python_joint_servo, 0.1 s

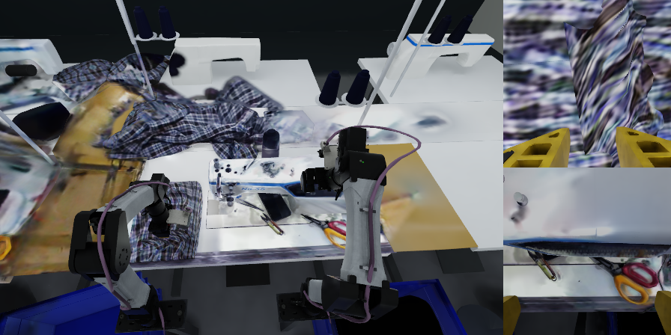R joints -12 77 97 -83 -7 -12, 274 -290 307, 46 2 -89, 3 -100 -1, 94. L joints -3 99 61 -57 0 88, 272 239 46, -8 0 -100, -100 1 8, 31. Camera -118 -48 891, 62 -4 -78, -6 -100 1
right.servo_j([-0.214, 1.343, 1.686, -1.451, -0.115, -0.208])
right.gripper.move(0.094)
left.servo_j([-0.044, 1.720, 1.070, -0.999, 0.002, 1.532])
left.gripper.move(0.031)

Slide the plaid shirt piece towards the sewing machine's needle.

left.servo_j([-0.045, 1.755, 1.059, -0.966, 0.001, 1.533])
left.gripper.move(0.032)
